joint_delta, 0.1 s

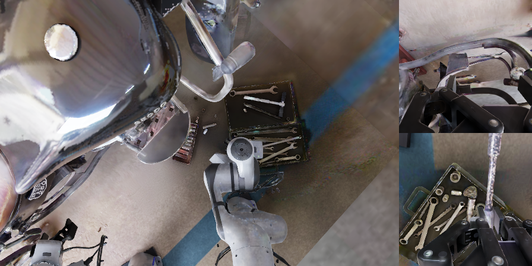R joints -33 -43 16 -172 7 130 47, 260 -375 157, -3 -9 -100, 96 28 -6, 18. L joints 4 -62 8 -160 3 126 6, 348 323 367, 47 1 -88, -2 100 0, 89. Camera 314 -201 1399, 8 -6 -100, -50 -87 1

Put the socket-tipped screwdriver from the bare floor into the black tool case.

R434592483511454581467482 L500500500500500500500501
